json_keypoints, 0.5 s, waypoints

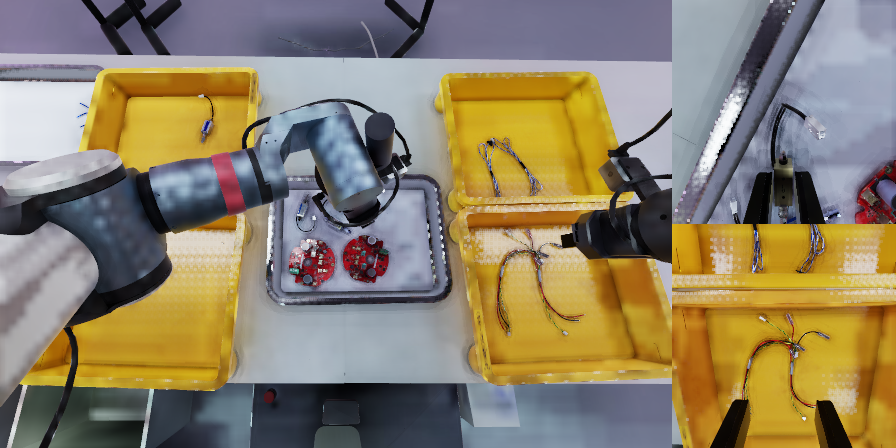R 244 -375 150, 10 1 -99, 3 -100 -1, 45. L 349 -26 29, 12 -15 -98, -87 -50 -3, 13. Camera 130 17 611, 29 -1 -96, 1 -100 1
{"right": {"points": [231.6, -376.6, 269.1, 243.2, -342.8, 150.0, 245.0, -408.1, 149.5]}, "left": {"points": [334.8, -8.8, 147.0, 335.0, -34.5, 28.7, 363.3, -18.3, 29.7]}}

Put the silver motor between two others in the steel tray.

{"left": {"points": [333.9, -8.9, 139.8, 339.6, -31.4, 21.6, 356.9, -21.5, 22.3]}}
